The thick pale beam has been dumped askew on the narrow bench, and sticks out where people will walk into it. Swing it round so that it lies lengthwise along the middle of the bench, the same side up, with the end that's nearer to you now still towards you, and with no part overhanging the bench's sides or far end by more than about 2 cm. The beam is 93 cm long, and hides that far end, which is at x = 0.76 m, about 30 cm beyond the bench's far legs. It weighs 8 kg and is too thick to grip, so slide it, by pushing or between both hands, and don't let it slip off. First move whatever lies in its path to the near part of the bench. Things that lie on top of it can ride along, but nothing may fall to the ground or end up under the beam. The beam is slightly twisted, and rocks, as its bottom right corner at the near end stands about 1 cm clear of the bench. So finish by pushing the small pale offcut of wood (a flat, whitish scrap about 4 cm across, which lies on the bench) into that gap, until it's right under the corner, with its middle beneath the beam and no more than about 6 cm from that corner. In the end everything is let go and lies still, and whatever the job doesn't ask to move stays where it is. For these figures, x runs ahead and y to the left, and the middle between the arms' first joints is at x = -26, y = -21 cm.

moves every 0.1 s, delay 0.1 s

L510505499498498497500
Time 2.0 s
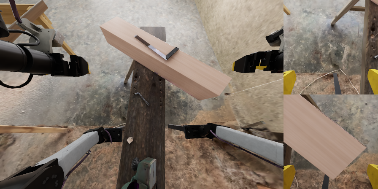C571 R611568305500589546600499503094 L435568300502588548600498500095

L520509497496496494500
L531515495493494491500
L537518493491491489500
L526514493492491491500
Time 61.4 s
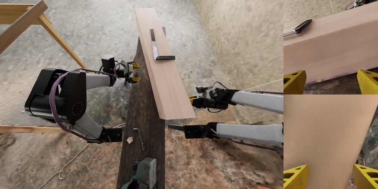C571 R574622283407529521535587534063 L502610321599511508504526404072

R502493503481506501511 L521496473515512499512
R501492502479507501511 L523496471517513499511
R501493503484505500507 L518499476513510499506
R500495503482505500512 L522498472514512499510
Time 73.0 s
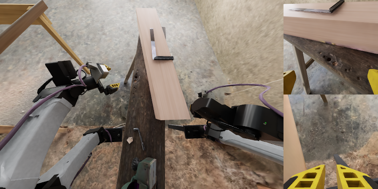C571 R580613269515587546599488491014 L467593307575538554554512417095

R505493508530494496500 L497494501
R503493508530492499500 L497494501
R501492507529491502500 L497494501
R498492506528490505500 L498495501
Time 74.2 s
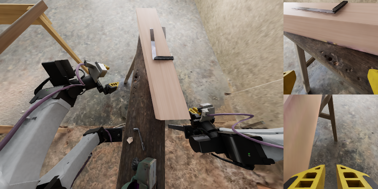C571 R575613268494557582598487516014 L466591307574538556556511418095

R489496503507499505500
R491496503506500505500
R493495504505500505500
R495494504505500505500
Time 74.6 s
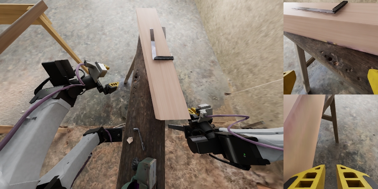C571 R573614267493556583598487517014 L466591307574538556556511418095

R496494504505500505500
R497495504506500504500
R497495504506500504500
R498496504505500503500
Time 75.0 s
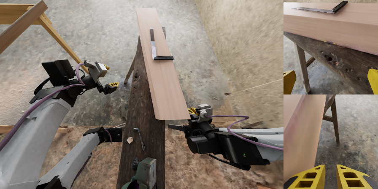C571 R572613268491553584598489517014 L466591308574538556556511418095

R499497502503501502500
hold
hold
hold
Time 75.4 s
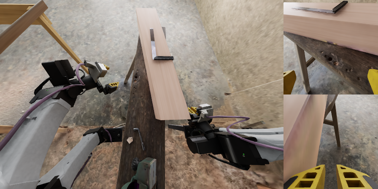C571 R572612268491551586598491516014 L466591308574538556556511418095

hold
hold
R499502500500499500500
R498503501501498500500
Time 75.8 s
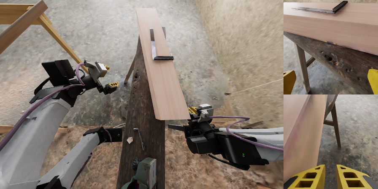C571 R572612268491551586598491516014 L466591308574538556556511418095

R497503501
R496502501
R494500500500498501500
R493499500500498502500
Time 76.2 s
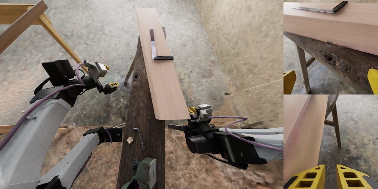C571 R571613269490550586598490517014 L466591308574538556556511418095

R488497499500498505500
R483496498499498508500
R477493496499498513500
R470490495498497517500
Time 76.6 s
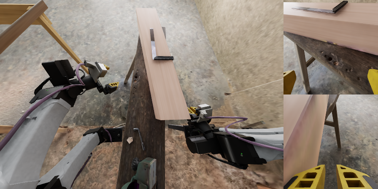C571 R571613269490550586598490517013 L466591308574538556556511418095

R465488494498497519500
R461486493498496522500
R459486492498496521500
R458486492498496522500
R455486491498496522500
R452485490498495522500
R449485489498495523500
R447485487497495523500
R444486486496494524500
R442486485495494524500
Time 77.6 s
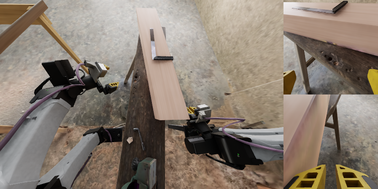C571 R569612269490547588598488518012 L466591308574538556556511418095

R441486485494494525500
R440486484494494525500
R440486483494494525500
R500500500500500500500
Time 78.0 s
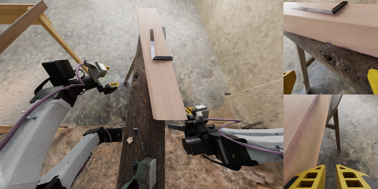C571 R567613268490547588597486518013 L466591308574538556556511418095

R500500500
hold
R498501499
R498501499
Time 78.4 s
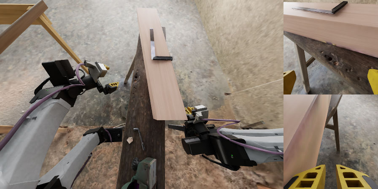C571 R567612268490546588597487518013 L466591308574538556556511418095

R493502497496498505500
R488502494493497509500
R478498492493497514500
R470495491493496518500
R461492489494496520500
R451488487494495525500
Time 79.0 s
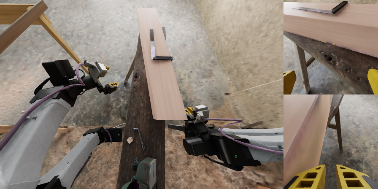C571 R567612268488547587598490519013 L466591308574538556556511418094

R447487486494495525500
R443486484493494526500
R439486483493494526500
R436486482493494526500
R441487483493494526500
R500500500500500500500
